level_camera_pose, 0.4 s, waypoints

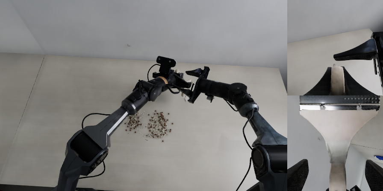R 193 696 432, -68 50 54, -46 27 -84, 78. L 163 656 438, 64 48 60, 77 -36 -53, 10. Camera 910, 2 89 46, 100 -2 0
R548674358432550554454527416078 L541664359564548560577464447010

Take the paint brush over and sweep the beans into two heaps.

R570675338440564549485550415100 L523671353557568547569492428000
